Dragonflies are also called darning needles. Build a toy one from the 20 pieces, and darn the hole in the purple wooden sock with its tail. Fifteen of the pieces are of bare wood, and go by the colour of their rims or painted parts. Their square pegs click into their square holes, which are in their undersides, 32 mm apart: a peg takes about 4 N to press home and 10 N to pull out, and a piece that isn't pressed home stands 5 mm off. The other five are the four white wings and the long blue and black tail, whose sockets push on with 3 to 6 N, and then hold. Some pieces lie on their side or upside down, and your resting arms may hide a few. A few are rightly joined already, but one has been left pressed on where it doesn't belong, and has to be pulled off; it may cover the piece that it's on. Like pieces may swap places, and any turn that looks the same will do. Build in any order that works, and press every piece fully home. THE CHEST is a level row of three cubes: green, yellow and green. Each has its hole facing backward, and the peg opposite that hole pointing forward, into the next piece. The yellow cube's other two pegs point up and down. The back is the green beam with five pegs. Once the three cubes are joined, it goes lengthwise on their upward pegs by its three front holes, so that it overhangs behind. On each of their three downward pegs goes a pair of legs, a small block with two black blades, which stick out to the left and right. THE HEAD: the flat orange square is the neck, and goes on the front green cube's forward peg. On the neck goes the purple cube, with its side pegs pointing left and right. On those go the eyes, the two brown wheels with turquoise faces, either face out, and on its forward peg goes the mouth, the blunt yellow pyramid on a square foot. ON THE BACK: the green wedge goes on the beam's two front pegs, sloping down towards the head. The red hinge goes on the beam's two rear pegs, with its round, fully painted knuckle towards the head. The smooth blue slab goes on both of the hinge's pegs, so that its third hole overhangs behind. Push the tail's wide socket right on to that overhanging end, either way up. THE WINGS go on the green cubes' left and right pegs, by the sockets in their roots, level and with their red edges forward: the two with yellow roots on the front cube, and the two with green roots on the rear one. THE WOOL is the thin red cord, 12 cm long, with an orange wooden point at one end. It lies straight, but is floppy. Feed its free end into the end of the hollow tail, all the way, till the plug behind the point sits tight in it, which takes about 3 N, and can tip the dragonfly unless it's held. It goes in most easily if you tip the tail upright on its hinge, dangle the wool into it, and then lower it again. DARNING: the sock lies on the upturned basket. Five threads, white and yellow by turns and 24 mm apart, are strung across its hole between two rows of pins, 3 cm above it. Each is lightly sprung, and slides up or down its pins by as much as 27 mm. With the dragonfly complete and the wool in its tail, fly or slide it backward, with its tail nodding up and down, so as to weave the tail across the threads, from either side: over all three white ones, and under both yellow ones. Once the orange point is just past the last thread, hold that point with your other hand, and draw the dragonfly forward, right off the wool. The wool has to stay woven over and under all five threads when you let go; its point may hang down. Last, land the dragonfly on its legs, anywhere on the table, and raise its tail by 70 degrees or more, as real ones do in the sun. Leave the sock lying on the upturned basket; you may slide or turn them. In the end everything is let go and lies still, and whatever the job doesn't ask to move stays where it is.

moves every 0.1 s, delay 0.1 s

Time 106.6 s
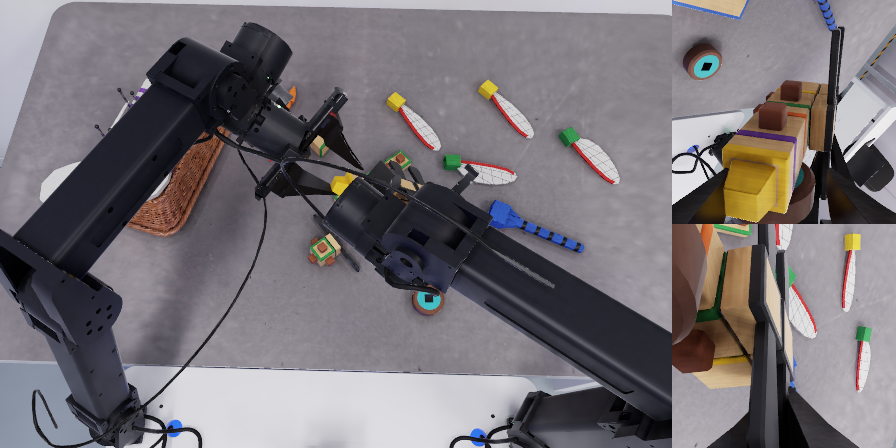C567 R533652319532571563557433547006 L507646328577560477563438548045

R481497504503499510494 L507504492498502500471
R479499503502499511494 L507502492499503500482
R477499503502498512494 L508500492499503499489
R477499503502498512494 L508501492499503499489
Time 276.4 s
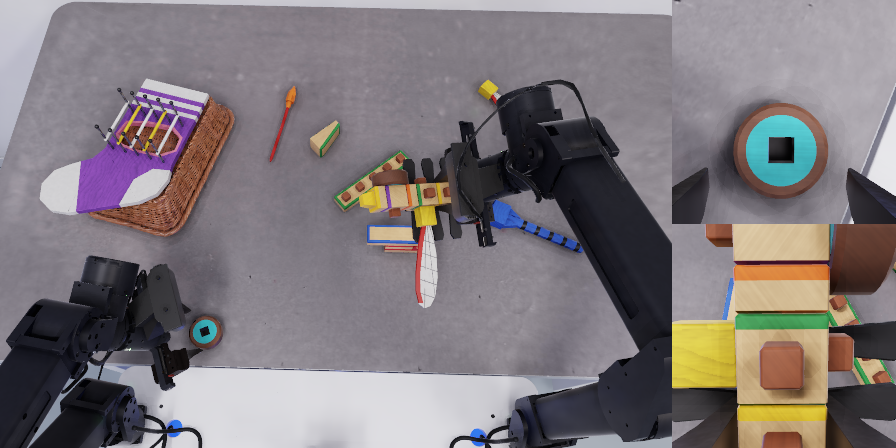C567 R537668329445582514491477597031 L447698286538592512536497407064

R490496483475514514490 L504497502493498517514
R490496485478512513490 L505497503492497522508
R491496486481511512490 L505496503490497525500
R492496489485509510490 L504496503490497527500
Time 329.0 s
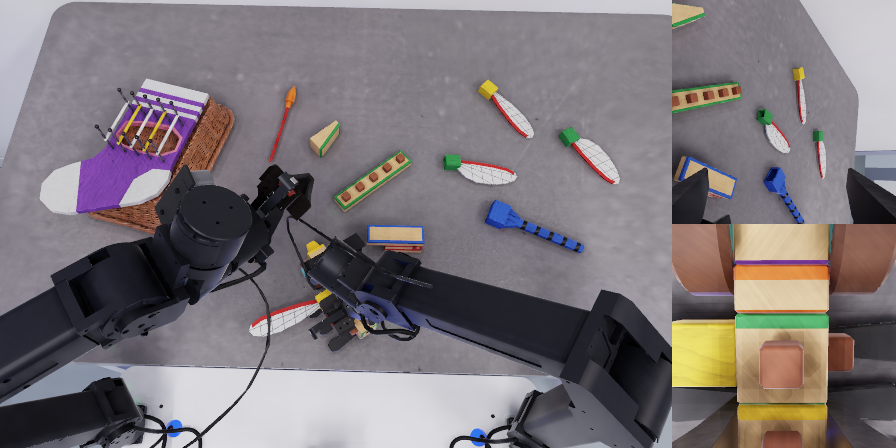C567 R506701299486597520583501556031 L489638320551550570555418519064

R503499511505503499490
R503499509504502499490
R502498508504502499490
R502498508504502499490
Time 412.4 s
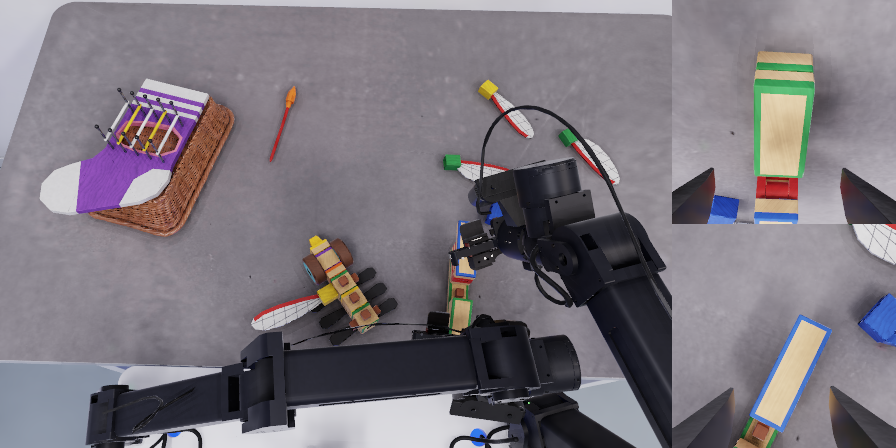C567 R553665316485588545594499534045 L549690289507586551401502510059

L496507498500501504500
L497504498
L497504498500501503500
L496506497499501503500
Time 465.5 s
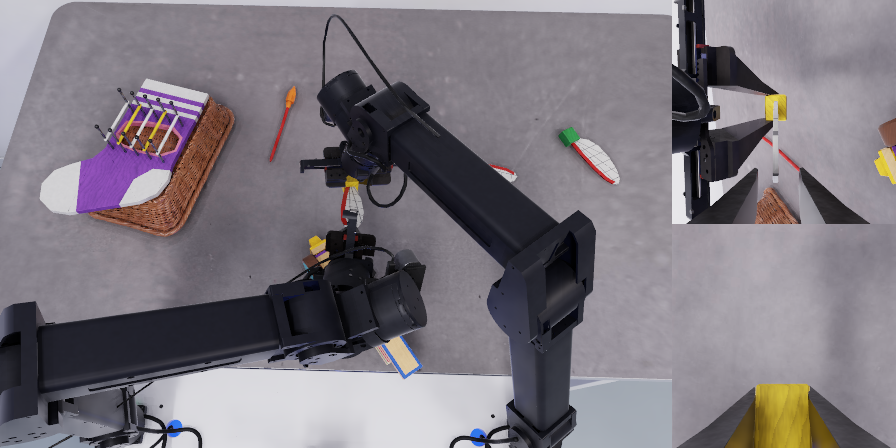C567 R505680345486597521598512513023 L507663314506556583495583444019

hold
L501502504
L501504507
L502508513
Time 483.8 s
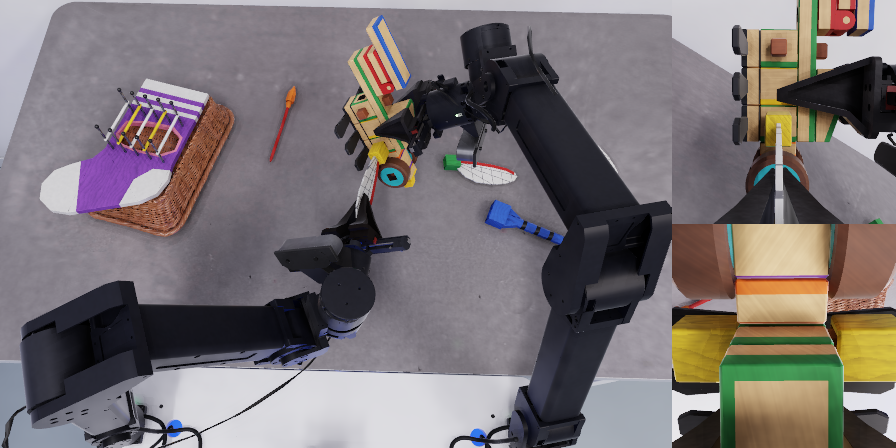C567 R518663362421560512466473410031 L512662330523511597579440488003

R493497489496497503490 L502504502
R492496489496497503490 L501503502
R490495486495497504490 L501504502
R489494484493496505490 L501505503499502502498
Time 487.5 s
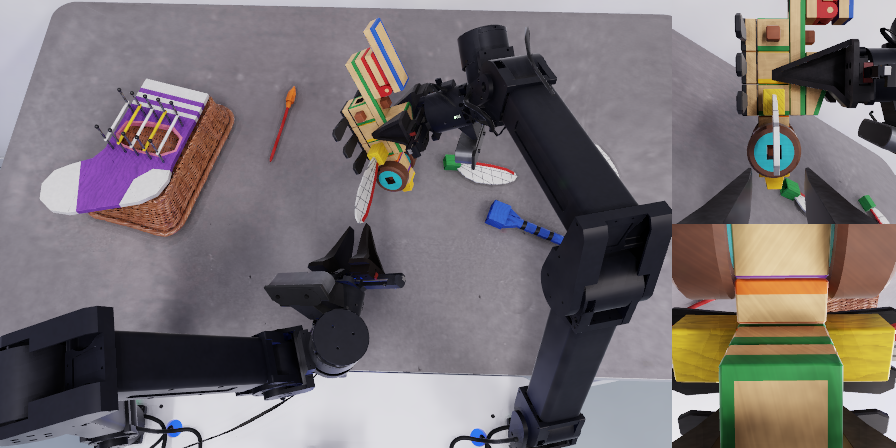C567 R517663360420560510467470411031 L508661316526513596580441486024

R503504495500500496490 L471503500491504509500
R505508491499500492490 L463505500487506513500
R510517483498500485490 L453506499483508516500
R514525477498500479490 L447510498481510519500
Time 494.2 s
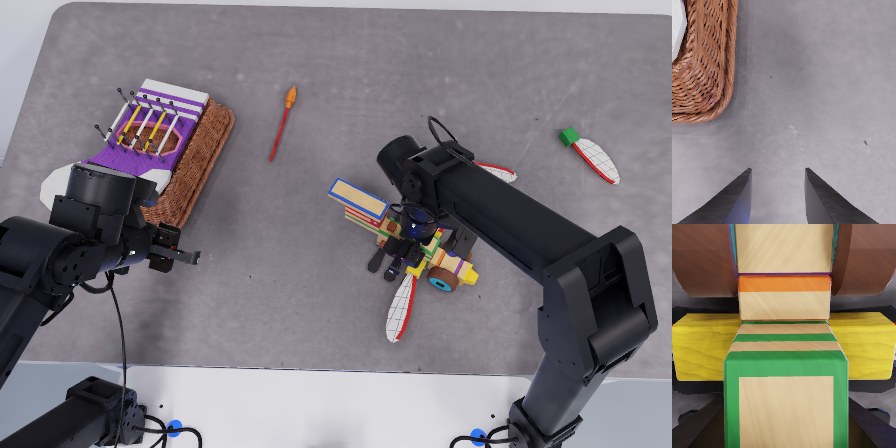C567 R531697326501600498452499412045 L442667315513590541596499471024

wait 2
R500493499
R500485499
R501476499
R501471498
R501470498
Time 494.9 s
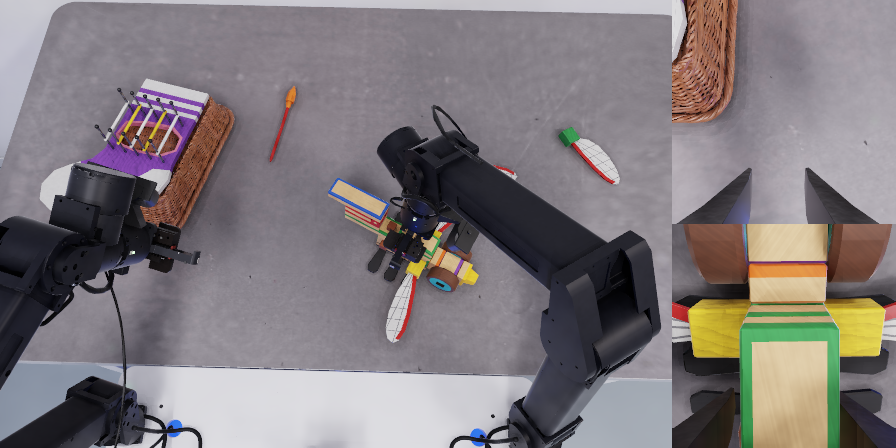C567 R531690326500600499452499412045 L442667315513590541596499471024

R502470497
R502474497
R502477497
R503478498500499499500
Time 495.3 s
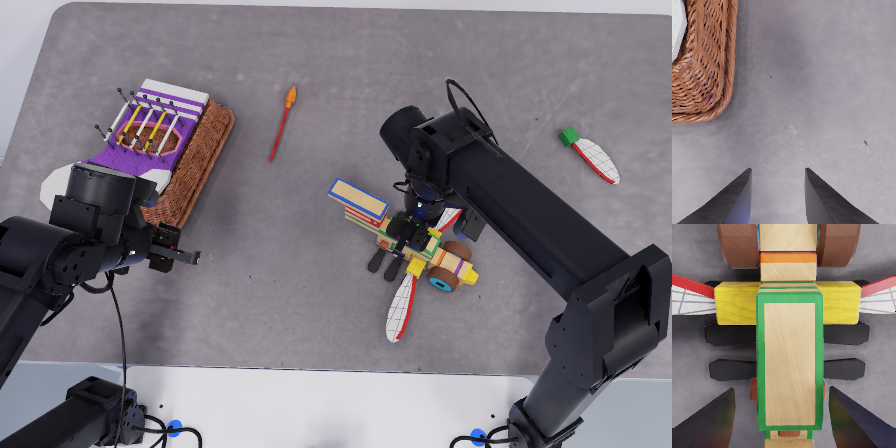C567 R531680327501600498452499412045 L442667315513590541596499471024

R504477499500498499500
R514484506502489498505
R524491512504481496505
R532498518506473494500
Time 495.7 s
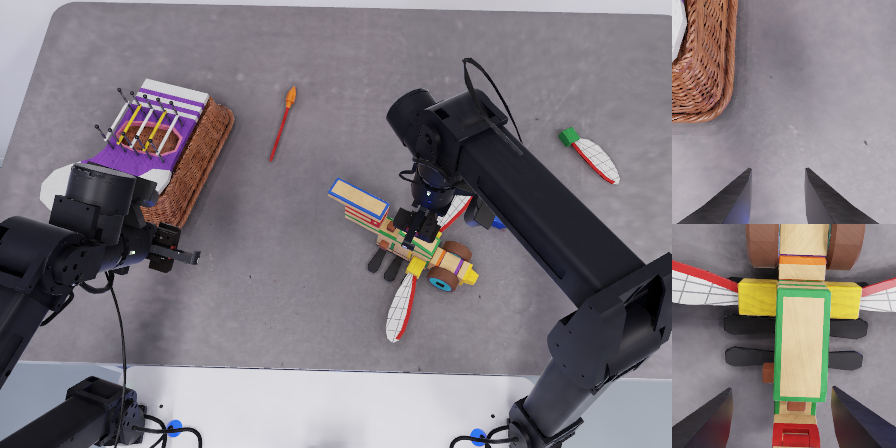C567 R536674329503600501461502408049 L442667315513590541596499471024

R534502521507469493500
R536505523508467493500
R536506524508466492500
R536505525508465492500
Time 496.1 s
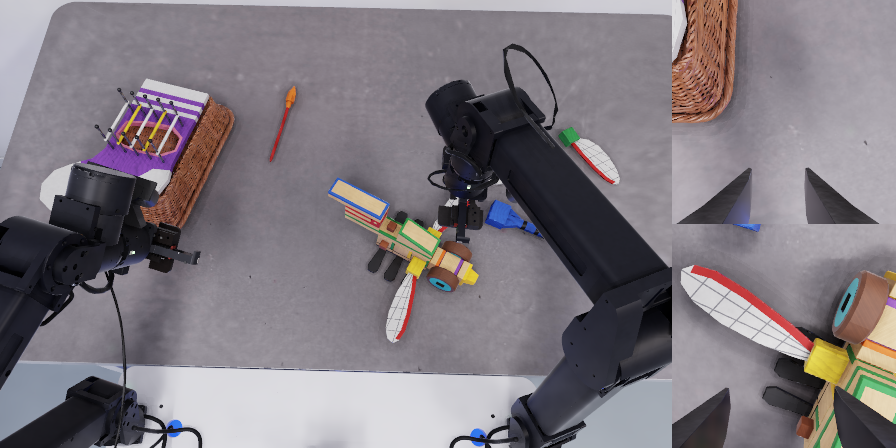C567 R549676336509599511498511401049 L442667315513590541596499471024

R535506526508465492500
R535506527509465493500
R535506527509465493500
R534505528510465493500
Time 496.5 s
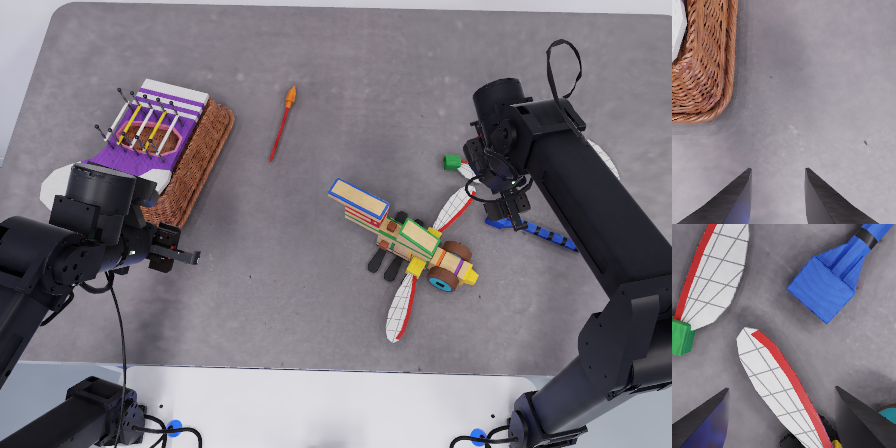C567 R564680343512597523539516409049 L442667315513590541596499471024

R532505528510465493500
R532504529510465493500
R532504529510465493500
R532506529509465493500
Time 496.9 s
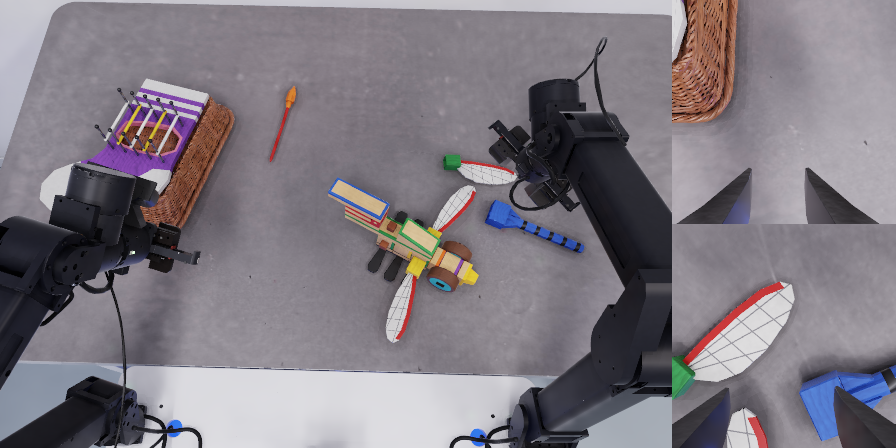C567 R578683351508593535573519434049 L442667315513590541596499471024

R531507528509465493500
R531506528510464493500
R531503530511464493500
R531503530511464493500
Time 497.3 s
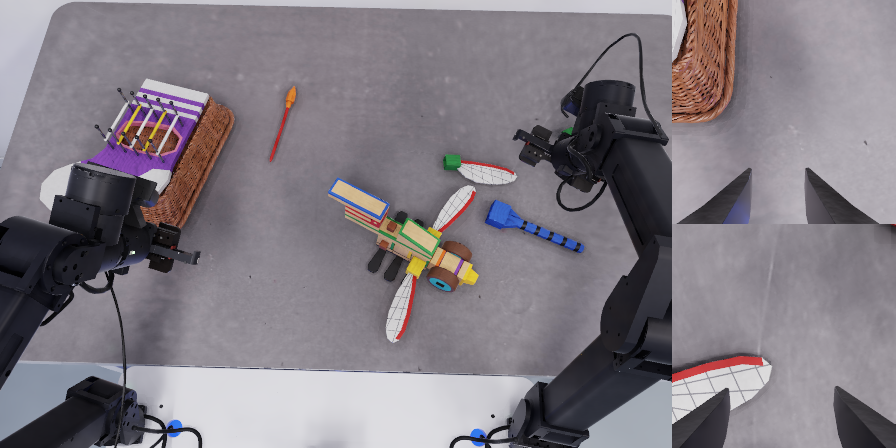C567 R592687359499590544594516470049 L442667315513590541596499471024

R531504529511465493500
R530504528511465493500
R530504528511464493500
R525504524509468494500
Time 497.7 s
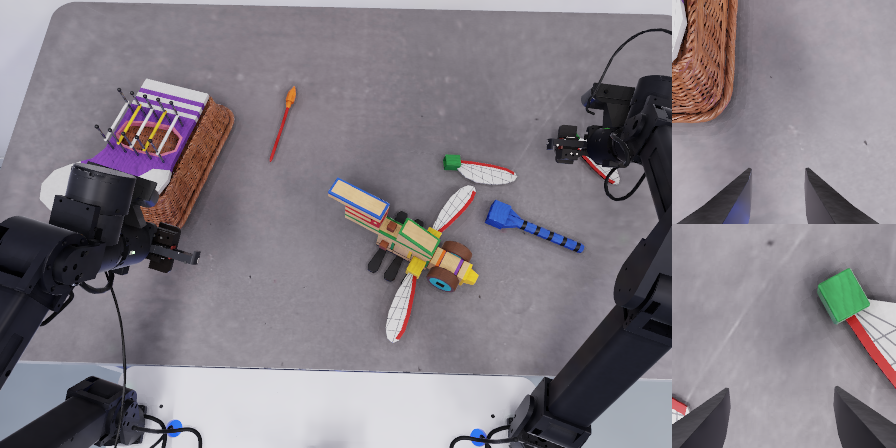C567 R608691369486585550599507515049 L442667315513590541596499471024

R521504519507472495500
R514502515506477497500
R510502512506481498500
R505501508505487499500
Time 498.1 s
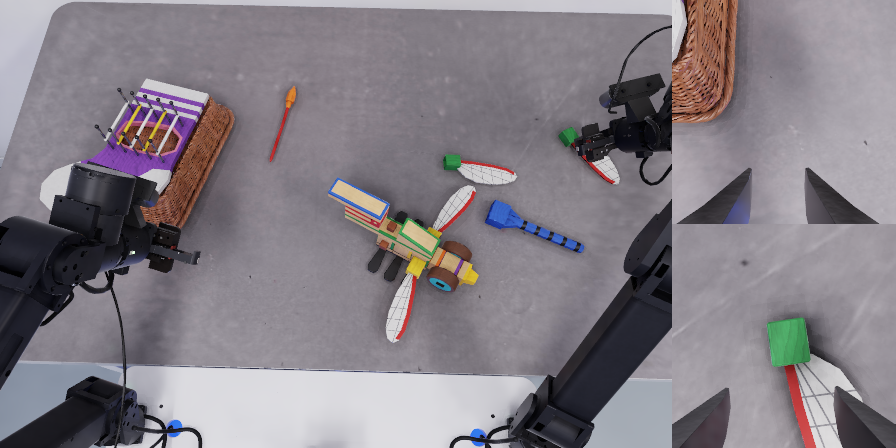C567 R615692373479584550593501538049 L442667315513590541596499471024

R502500507504490500500
R499498506503494501500
R497498504502497501500
R496498503502498502500
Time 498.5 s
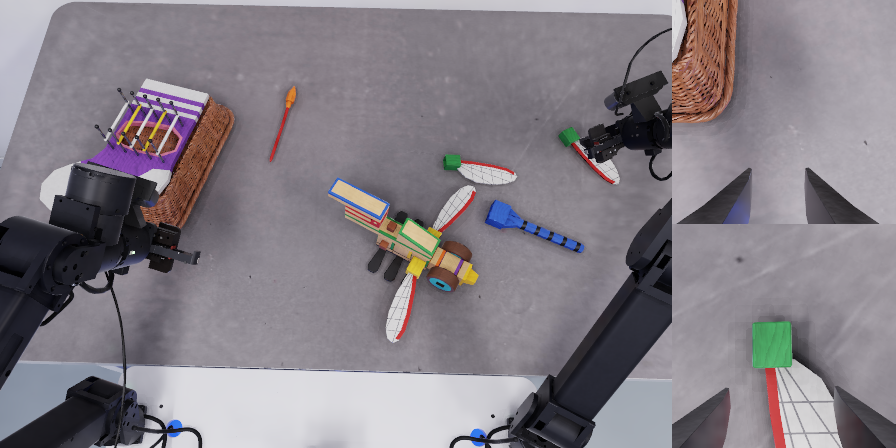C567 R616693374476584549590499544049 L442667315513590541596499471024

R497498504503498501500
R497498504503498501500
R497498504503498501500
R497498504503498501500
R497497504503498502500
R497497504503499502500
R497497504503499502500
R497497505503499501500
R497497505503498501500
R497497504503498501500
R497497504502499501500
R497497504502499501500
R497497504502499501500
R497497504502499501500
R497497504502499501500
R497498504
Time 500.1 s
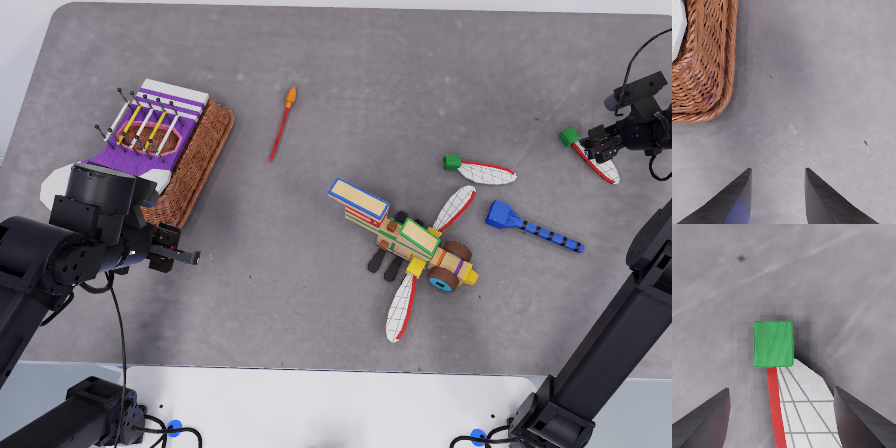C567 R616693374476584549589499545049 L442667315513590541596499471024

R497499503
R497499503
R497499503
R497499503
R497499503
R497500502
R497500502
R495502505502499502500
R492505507502498502500
R488510511503498502500
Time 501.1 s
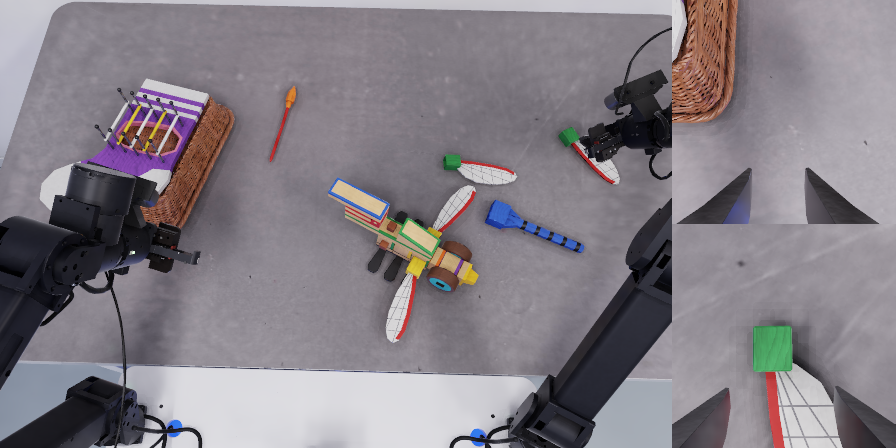C567 R615694375475583550589499546049 L442667315513590541596499471024

R486513514503498503500
R489512513503499502500
R493509510
R495510511
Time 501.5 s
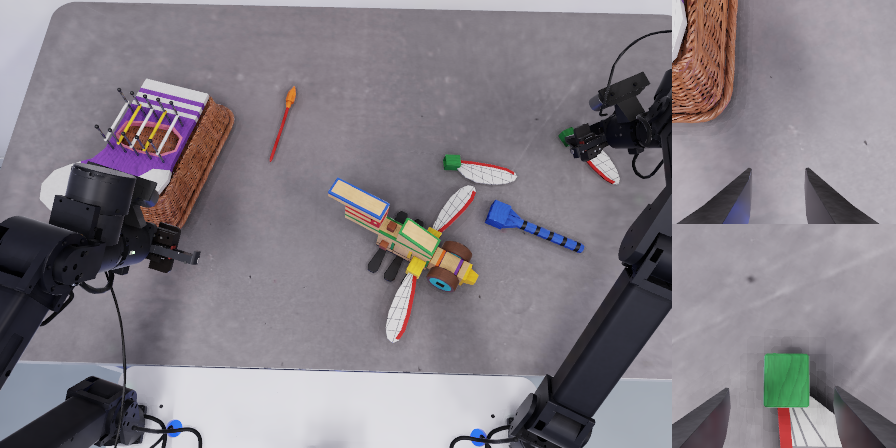C567 R612698379474582551588499547049 L442667315513590541596499471024

R494515512
R494515511
R496511510
R499504507
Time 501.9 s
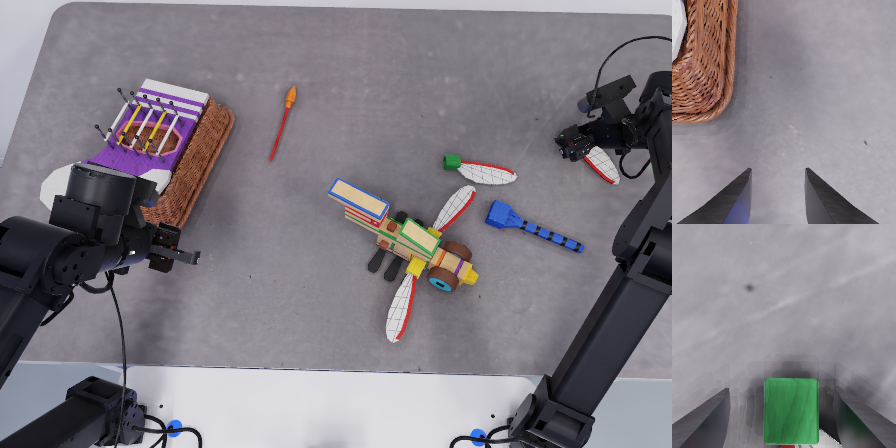C567 R610704382473582551588500547049 L442667315513590541596499471024

R500501505
R501500503501500500460
R500500503501500500460
R500501502500500500474
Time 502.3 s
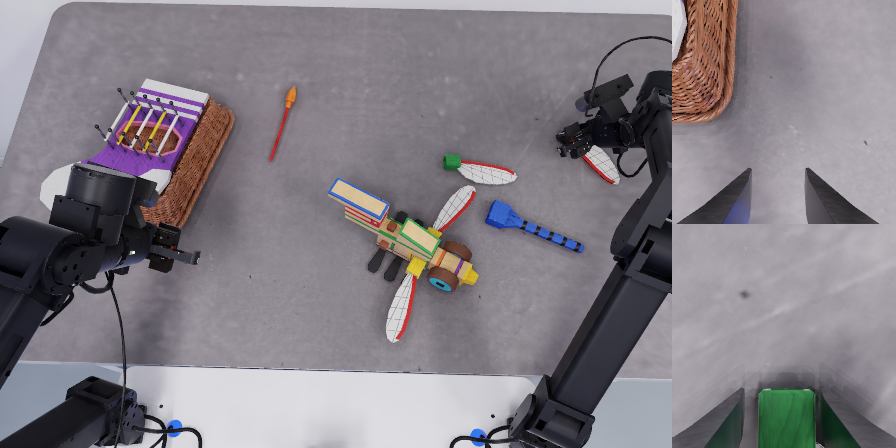C567 R610704382473582551588500547023 L442667315513590541596499471024

R500500502501500500486
R500500501501500500486
R499500501500500500486
R500498501
R500496501
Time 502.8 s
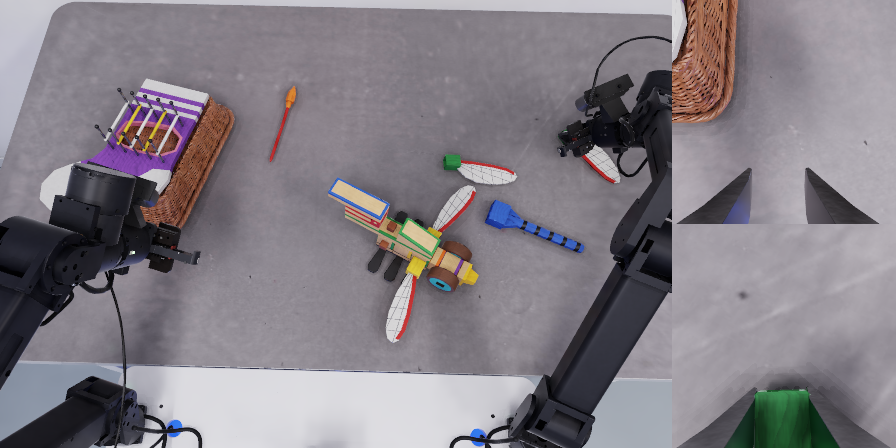C567 R610703382473582551588500547023 L442667315513590541596499471024

R499491501
R499486501
R500479501
R500474501
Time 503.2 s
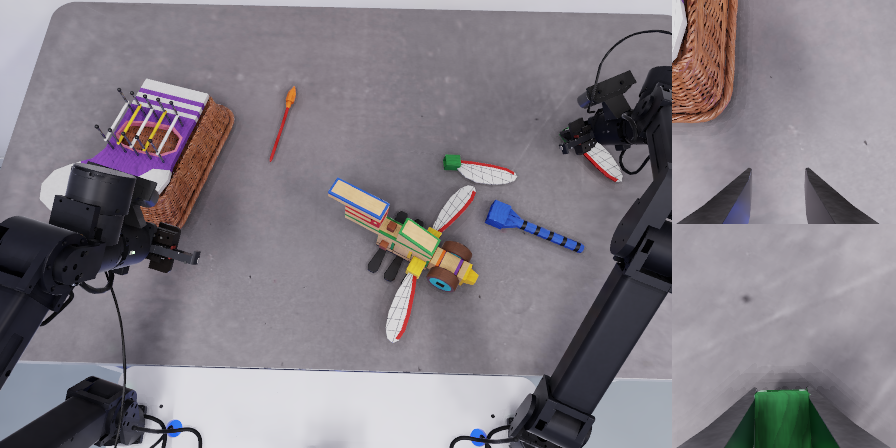C567 R610700382473582550588501547023 L442667315513590541596499471024

R500481501
R500491501
R500498500
R500498501
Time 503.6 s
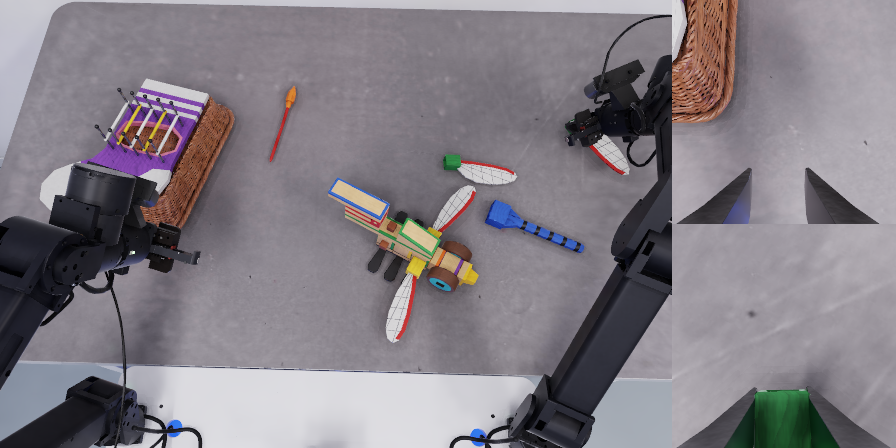C567 R610696383473582551588501547023 L442667315513590541596499471024

R500498501
R500498501
R500498501
R500498501
R500498501
R500498501
R500498501
R500498501
R500498501
R500498501
hold
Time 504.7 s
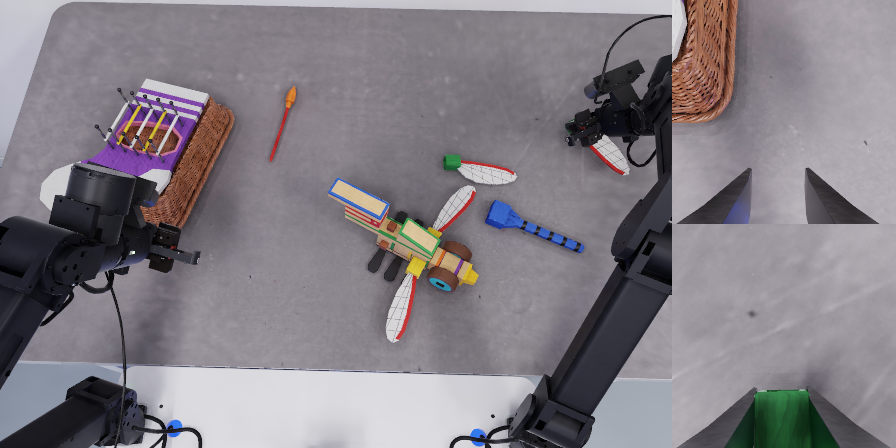C567 R610695383473582551588500547023 L442667315513590541596499471024

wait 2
R491496499499501502490 L500500500500500500493
R482492498498503504490 L500500500500500500493
R465486497495506509490
R454483495492509512490
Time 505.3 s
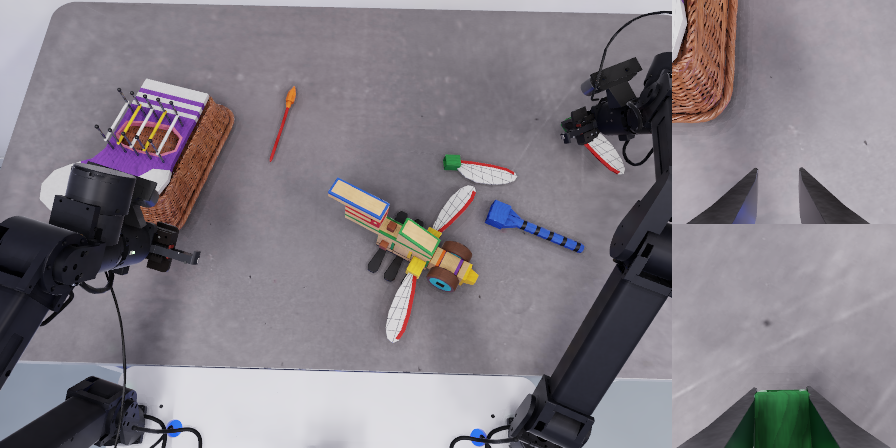C567 R604692382471581550590505544023 L442667315513590541596499471018

R443479492489511515490
R436477491488513517490
R433475490488514518490 L509497503502497498500
R433475490487514518490 L518495505505495495500
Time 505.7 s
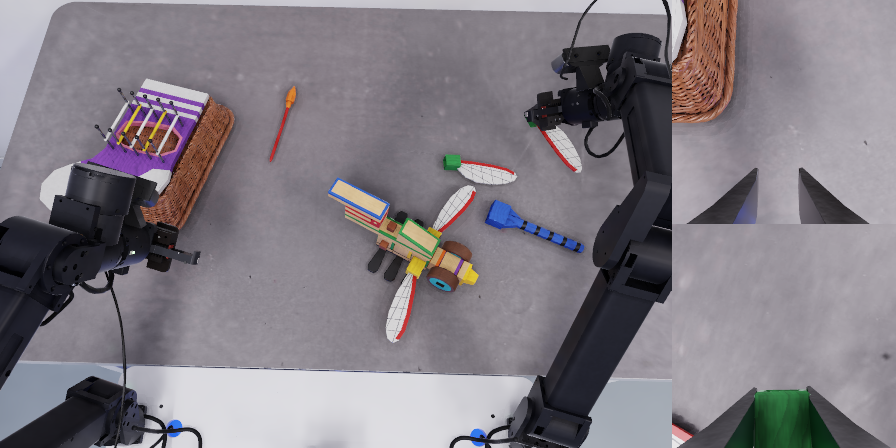C567 R581683380463581545592526529023 L443667315514590541596498471018

R434475490487514518490 L534491511509490491500
R435475490487515518490 L544489514511487489500
R435474491487515518490 L556485518514483485500
R435474491487515518490 L562483521517479483500
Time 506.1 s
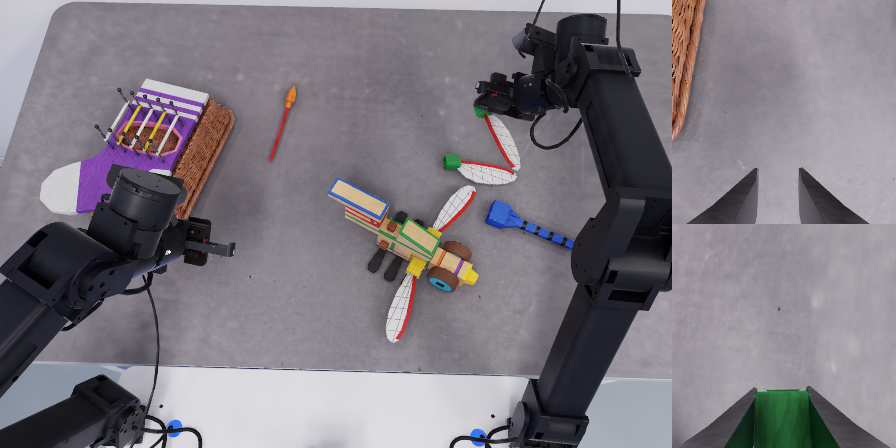C567 R555672378452578541587549508023 L460663319520582554598489481018

R435474492487514518490 L566480523518478481500
R435472493488514518490 L566479523518477480500
R443475495489513515490 L565478523519478480500
R451478496490512513490 L564479522519478480500
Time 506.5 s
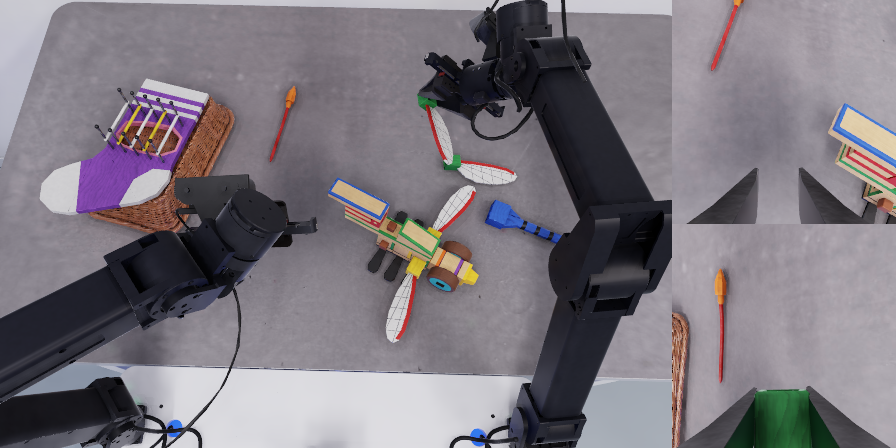C567 R528662375441572537572567484023 L490656327521561577594466502018

R464483498493510510490 L563479521518478481500
R472487499495508508490 L563479520518479481500
R482490500497506505490 L553484522516482484500
R488492501498505503490 L543490524513484487500
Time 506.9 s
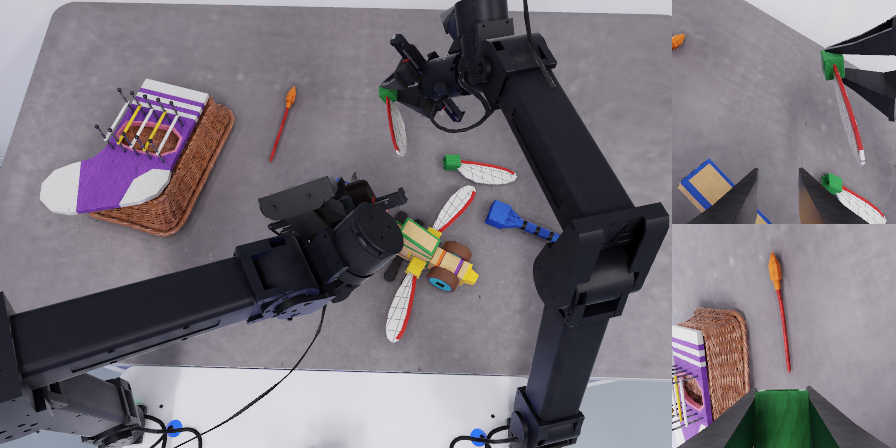C567 R518658374437569537564572474023 L512650333515542590584446511018

R495495502500503501490 L524498526508489492500
R499497503 L510505526505494497500
R501499503 L502507521502497500500
R501499503 L500506516
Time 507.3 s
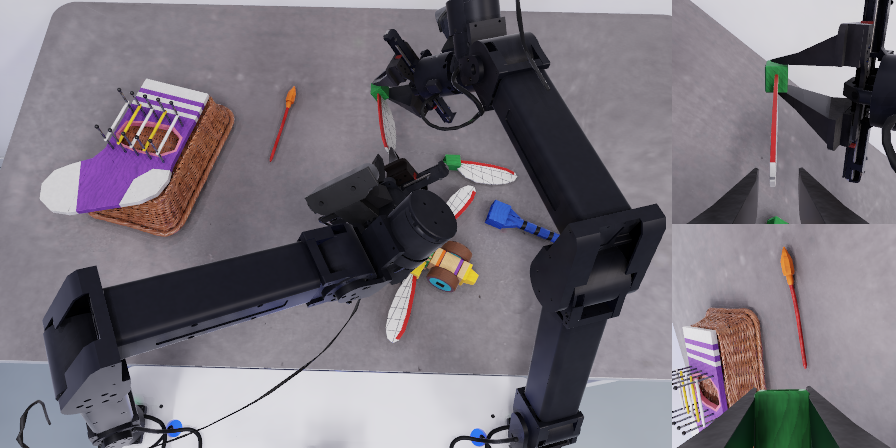C567 R517657374437568537562573472023 L518649343508534594577438515018

R501499503 L501505507
R502500503 L502505502
R501500502 L501505500
R501500502 L501506500
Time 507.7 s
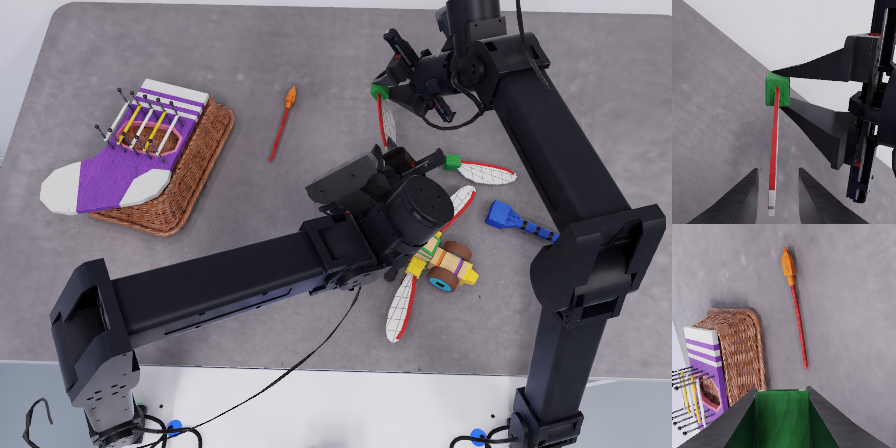C567 R517657374437568538562573472023 L518649345508533594577438515018

R501500502 L501506500
R501500502 L501505500
R502500502 L501505500
L501505500
L500506500
L500506500
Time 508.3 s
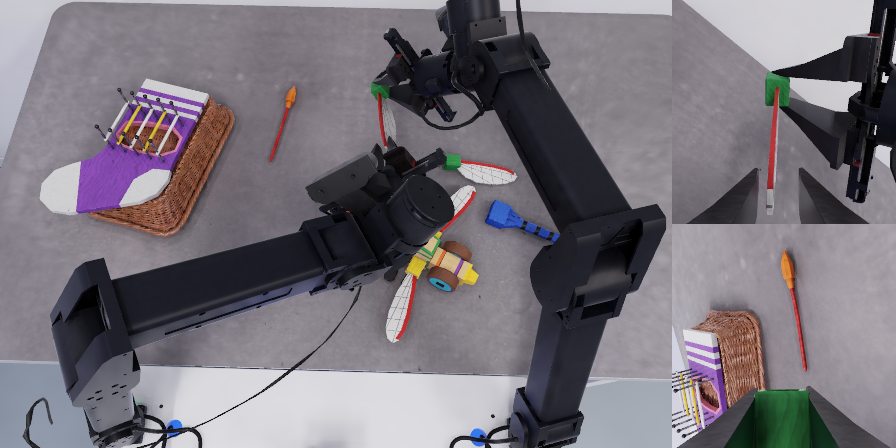C567 R517657374437568538562573472023 L519650345508534594577438515018

L500505500
L500504500
L500504500
L500504500
L500504500
L500504500
L500503500
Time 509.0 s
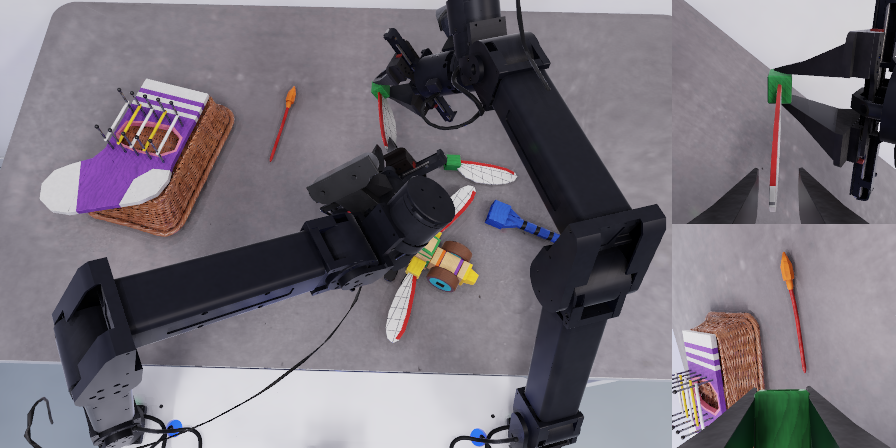C567 R517657374438568538563573472023 L519650345508534594578439515018

hold
hold
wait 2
L499502504
L499503509501500500500
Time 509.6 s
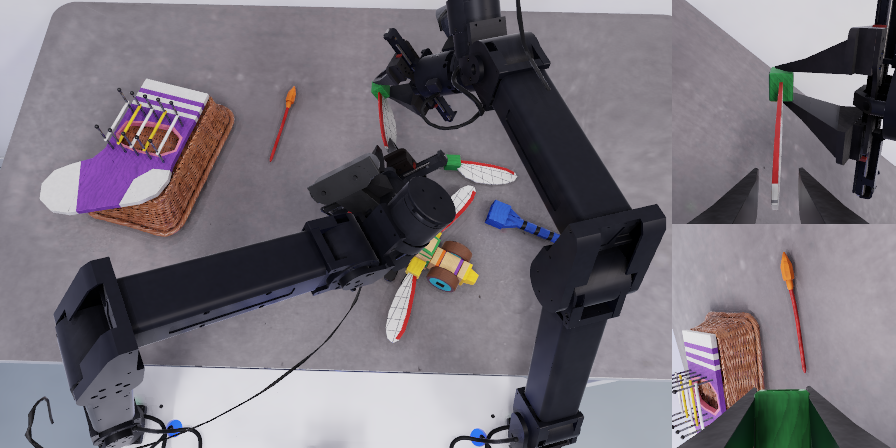C567 R517657374438568538563573472023 L519651345508534594578440515018

L500505516501501499500
L501505520
L502503515
L502502512500502498500
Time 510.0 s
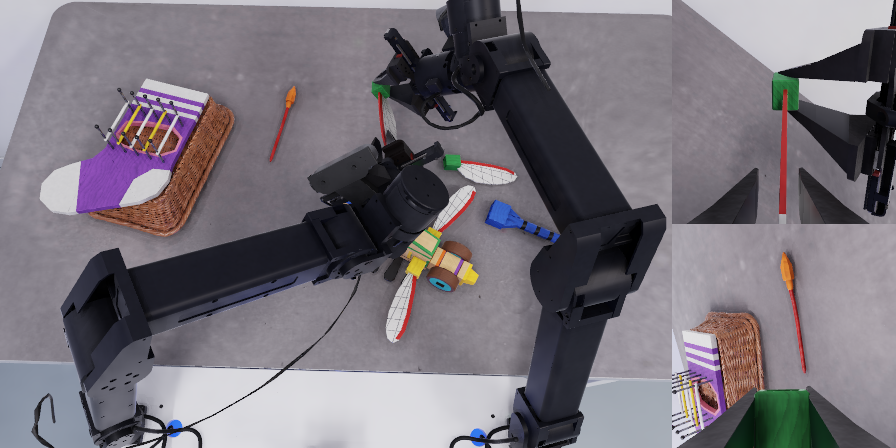C567 R517657374438568538563573472023 L519653351508534594578440515018

L503501511501502498500
L502502512
L502502510
L502500507
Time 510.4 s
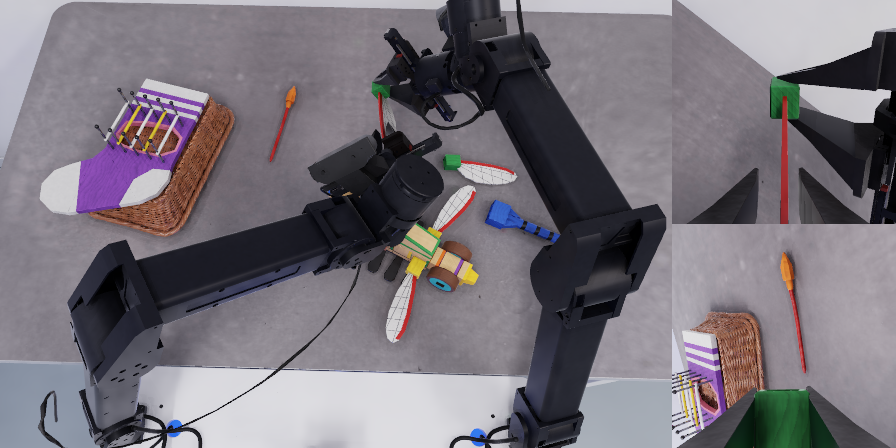C567 R517657374438568538563573472023 L519654355509533594578439514018

L502499506500502498500
L502501508
L502501509
L501501507
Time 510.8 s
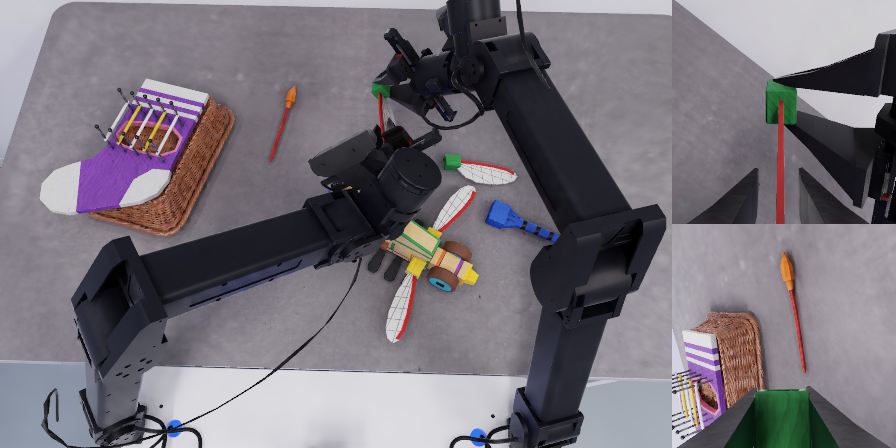C567 R517657374438568538563573472023 L519655357510533594578439513018

L501499504
L502498502
L502499501501501498482
L502499501501501498482
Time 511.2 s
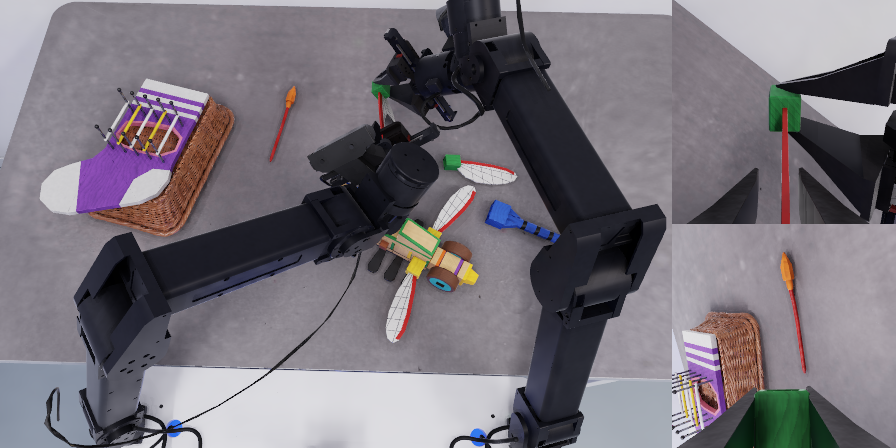C567 R517657374438568538563573472023 L519655358511532594577438513004

L501499501500500499495
hold
hold
hold
